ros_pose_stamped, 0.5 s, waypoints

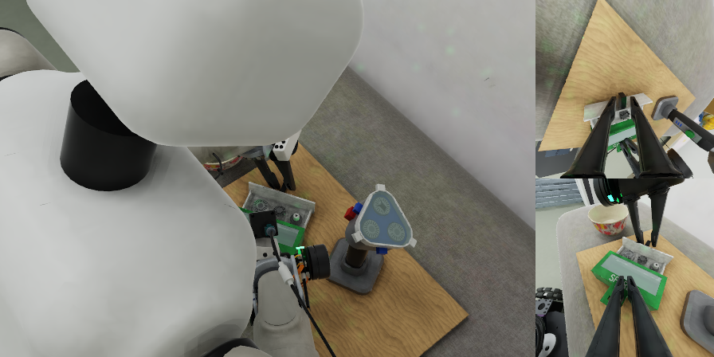R 205 79 47, 42 78 -47, 88 -47 1, 0. L 288 135 40, 20 -31 -93, 49 -79 37, 17. Camera -46 -261 819, 34 44 -83, 79 -61 0
right_pose: {position: {x: 0.2047, y: 0.0787, z: 0.0472}, orientation: {x: -0.734, y: -0.442, z: -0.444, w: 0.262}}
right_gripper: {position: 0.0000}
left_pose: {position: {x: 0.2878, y: 0.1346, z: 0.0404}, orientation: {x: 0.944, y: 0.271, z: 0.055, w: 0.182}}
left_gripper: {position: 0.0168}

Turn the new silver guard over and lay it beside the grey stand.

right_pose: {position: {x: 0.2035, y: 0.0779, z: 0.0747}, orientation: {x: -0.735, y: -0.442, z: -0.442, w: 0.262}}
left_pose: {position: {x: 0.2875, y: 0.1351, z: 0.0684}, orientation: {x: 0.944, y: 0.271, z: 0.054, w: 0.182}}
left_gripper: {position: 0.0166}
